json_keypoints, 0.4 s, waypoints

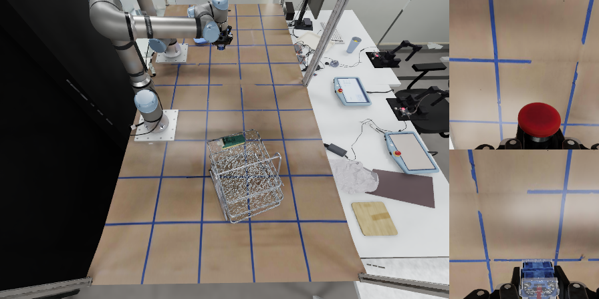R 412 6 290, -1 34 -94, -100 -1 0, 38. L 411 43 293, 1 -35 -94, 100 3 0, 29. Camera 431 -1117 1005, 0 49 -87, 100 -1 -1
{"right": {"points": [412.9, -34.9, 402.7, 441.4, 6.0, 289.7, 383.2, 5.4, 289.8]}, "left": {"points": [409.3, 84.8, 405.6, 435.4, 44.1, 293.0, 386.0, 42.5, 292.9]}}

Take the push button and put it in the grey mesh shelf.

{"right": {"points": [412.9, -35.0, 402.7, 422.3, 5.9, 289.8, 402.3, 5.6, 289.8]}, "left": {"points": [409.2, 84.6, 405.5, 452.2, 44.4, 292.9, 368.9, 41.8, 292.9]}}
